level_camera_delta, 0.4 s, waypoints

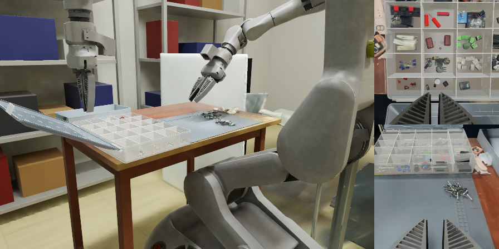R 30 170 1045, -53 70 -47, -66 0 75, 22. L -293 159 793, 0 100 0, 68 0 -73, 11. Camera 260, 0 26 97, 100 -1 0

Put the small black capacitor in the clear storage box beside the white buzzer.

done
